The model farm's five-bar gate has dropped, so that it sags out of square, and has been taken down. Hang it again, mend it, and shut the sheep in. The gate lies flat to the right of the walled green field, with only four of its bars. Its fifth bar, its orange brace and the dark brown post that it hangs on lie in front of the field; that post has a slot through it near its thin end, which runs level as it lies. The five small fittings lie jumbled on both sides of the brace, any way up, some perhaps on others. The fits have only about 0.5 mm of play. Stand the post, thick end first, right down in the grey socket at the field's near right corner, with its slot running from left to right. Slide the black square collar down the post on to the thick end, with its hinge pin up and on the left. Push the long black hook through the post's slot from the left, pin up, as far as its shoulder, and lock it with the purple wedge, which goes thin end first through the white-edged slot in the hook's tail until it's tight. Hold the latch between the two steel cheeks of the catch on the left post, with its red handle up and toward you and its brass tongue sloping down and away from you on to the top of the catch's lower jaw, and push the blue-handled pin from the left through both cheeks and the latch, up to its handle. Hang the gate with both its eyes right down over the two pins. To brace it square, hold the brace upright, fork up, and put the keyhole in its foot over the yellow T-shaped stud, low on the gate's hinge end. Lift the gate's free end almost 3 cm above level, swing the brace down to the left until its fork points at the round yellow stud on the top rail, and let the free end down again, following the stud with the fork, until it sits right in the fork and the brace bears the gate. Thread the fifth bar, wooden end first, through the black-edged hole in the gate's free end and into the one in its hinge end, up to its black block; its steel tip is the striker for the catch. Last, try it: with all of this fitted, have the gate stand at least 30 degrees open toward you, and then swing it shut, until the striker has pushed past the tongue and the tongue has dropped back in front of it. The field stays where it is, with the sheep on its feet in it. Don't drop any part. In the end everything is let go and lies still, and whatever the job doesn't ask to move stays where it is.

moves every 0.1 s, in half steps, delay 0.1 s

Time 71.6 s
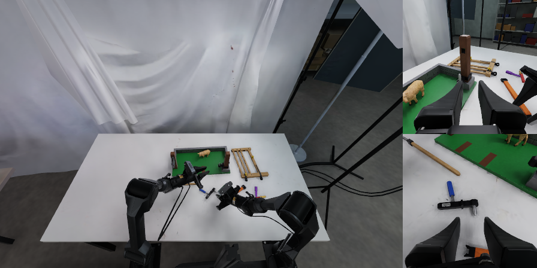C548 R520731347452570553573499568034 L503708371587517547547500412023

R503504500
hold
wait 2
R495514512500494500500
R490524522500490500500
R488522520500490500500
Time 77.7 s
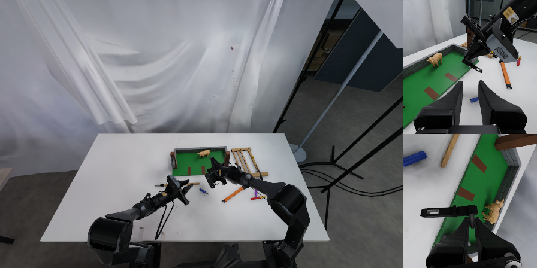C548 R508714376464575556452434558007 L481703349572533561564500423023

R496488514516468463493
R496488514516468463493
R497488515517470462493
R499486517517470462493
R499484517519472460493
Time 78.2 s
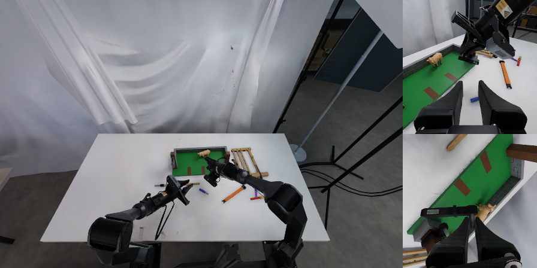C548 R506711380469576558427442537007 L481703349572533561564500423023

R500482518519472460493
R500482518519472460493
R501480520519472460493
R502478521518474459493
R505476522518474459493
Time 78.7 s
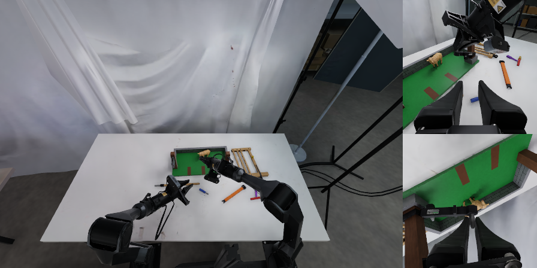C548 R504707385476574563408462510007 L481703349572533561564500423023

R505476522518476459493
R505474522519476458493
R505476519517480462493
R507476518514482464493
R509484511511490475493
